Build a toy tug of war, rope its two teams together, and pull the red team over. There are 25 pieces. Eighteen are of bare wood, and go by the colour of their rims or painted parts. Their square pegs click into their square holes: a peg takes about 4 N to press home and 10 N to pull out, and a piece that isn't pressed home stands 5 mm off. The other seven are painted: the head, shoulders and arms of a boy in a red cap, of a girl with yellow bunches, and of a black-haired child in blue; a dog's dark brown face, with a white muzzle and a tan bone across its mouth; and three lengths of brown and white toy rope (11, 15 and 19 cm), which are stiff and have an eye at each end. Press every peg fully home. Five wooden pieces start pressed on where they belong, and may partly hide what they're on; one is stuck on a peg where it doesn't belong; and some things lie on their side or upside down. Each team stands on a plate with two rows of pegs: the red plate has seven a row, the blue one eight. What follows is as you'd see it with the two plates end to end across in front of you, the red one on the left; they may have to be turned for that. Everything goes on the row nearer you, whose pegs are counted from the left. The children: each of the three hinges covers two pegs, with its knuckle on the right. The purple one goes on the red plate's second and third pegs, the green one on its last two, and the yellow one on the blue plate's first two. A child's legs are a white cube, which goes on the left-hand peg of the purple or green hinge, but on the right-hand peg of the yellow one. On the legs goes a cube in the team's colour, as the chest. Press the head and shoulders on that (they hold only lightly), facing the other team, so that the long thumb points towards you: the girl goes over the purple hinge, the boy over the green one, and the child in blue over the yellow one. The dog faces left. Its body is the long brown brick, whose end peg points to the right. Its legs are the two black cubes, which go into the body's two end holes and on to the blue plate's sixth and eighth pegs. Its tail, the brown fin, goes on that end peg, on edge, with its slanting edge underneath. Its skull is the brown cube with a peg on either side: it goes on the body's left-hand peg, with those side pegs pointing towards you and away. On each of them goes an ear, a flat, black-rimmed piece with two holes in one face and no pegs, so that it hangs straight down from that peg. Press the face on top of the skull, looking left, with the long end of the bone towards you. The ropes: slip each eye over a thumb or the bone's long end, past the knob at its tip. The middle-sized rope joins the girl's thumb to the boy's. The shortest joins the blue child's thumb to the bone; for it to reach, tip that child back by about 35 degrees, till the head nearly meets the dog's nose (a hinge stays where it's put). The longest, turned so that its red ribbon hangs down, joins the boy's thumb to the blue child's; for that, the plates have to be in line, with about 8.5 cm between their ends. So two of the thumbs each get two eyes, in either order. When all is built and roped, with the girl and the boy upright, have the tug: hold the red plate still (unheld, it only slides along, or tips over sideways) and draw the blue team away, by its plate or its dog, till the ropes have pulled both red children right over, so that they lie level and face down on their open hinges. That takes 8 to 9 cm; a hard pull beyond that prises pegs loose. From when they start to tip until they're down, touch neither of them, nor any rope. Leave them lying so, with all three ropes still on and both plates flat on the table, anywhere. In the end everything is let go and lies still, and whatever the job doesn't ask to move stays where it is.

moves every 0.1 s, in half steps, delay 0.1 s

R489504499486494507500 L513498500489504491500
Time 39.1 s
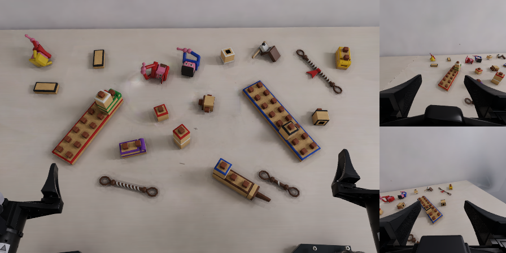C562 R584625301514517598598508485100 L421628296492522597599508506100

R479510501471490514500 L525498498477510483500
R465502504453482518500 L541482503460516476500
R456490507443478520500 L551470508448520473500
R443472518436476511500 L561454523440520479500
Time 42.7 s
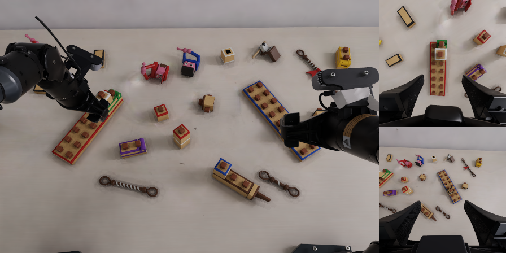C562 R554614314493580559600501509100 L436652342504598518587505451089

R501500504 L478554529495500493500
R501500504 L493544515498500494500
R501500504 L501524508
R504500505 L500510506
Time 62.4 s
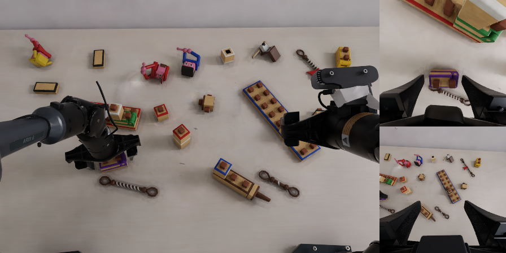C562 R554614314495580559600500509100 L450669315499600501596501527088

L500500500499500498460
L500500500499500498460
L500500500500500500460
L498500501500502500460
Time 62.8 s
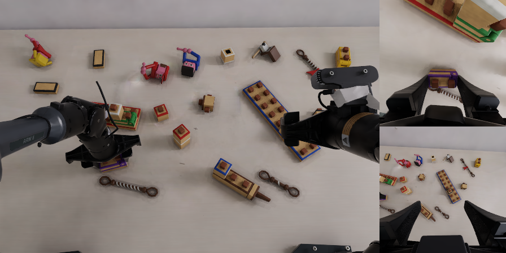C562 R554614314495580559600500509100 L450669315500600501596500528063

L498498501500502500460
L498498501500502500460
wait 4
L495482493496500501490
L494466487492500503490
L492446482
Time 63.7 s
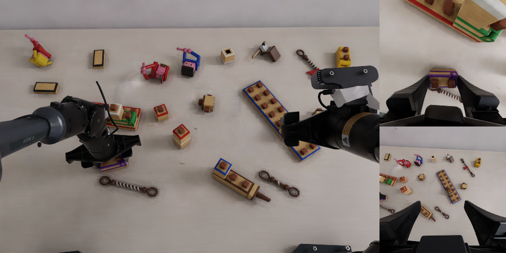C562 R554614314495580559600500509100 L450669314499600499596501527063

L488434479498502501490
L477430464
L467430448
L462440445500506500490
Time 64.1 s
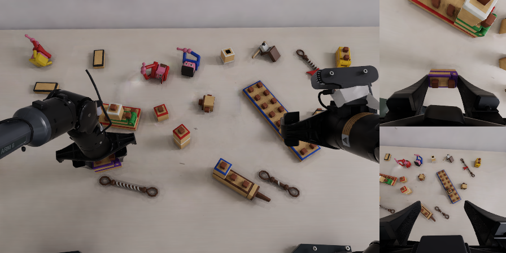C562 R554614314495580559600500509100 L448658310500600500596500527063

L462452450498510501490
L459460487501524502490
L458466519501534502490
L449472562501544502490
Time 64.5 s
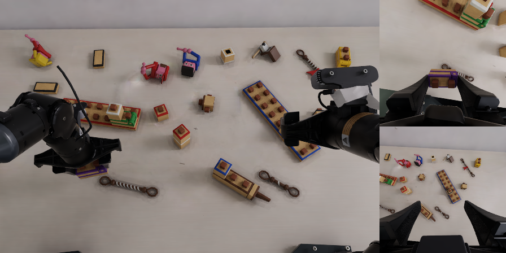C562 R554614314495580559600500509100 L442651306500600499599500517063

L440476595503552501490
L429490613501548502490
L423500620499540503490
L428508611499526503490
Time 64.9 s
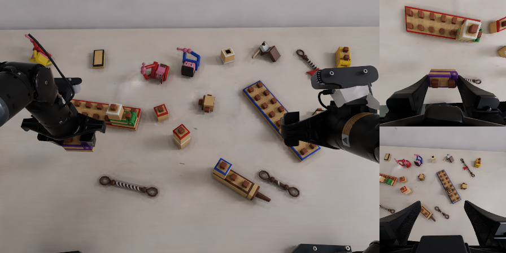C562 R554614314495580559600500509100 L432649324501600501600499492063

L438512602499518503490
L458518593499510503490
L474522591
L484526582501502502490
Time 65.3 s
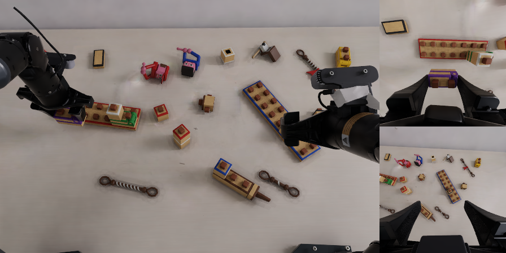C562 R554614314495580559600500509100 L425653342500600501599500485063

L489526572504500501490
L490532537501500502490
L492534513498500501490
L492524503
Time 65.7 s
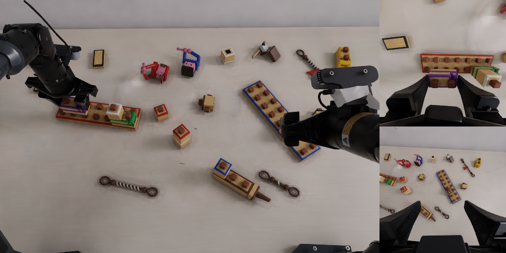C562 R554614314495580559600500509100 L424659349500600500599500484063

L492510503
L494502500
L494500500
L494502500
